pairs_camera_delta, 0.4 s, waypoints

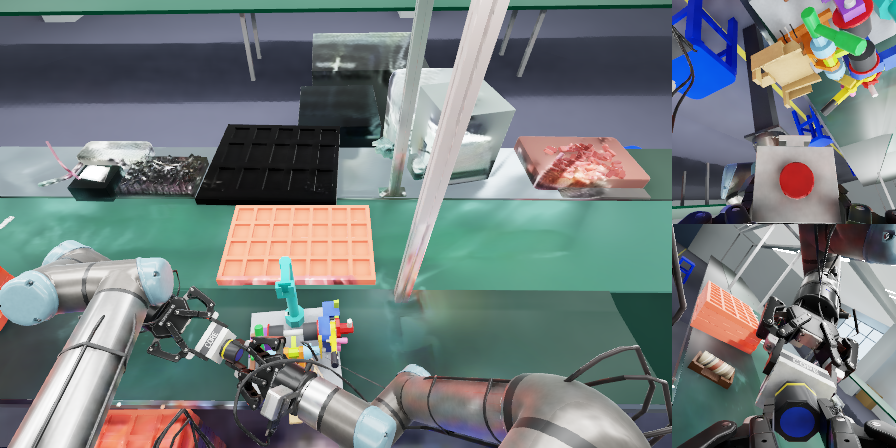R -194 252 700, -85 -27 46, 32 -95 3, 37. L -238 230 703, 83 54 17, 41 -78 47, 61. Camera 974, 0 -68 -73

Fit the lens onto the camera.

R: position x=+1 y=-1 z=+1 rotation rx=-29.0 ry=-9.7 rz=+8.9 grip=-37 | L: position x=+0 y=+0 z=+0 grip=-41
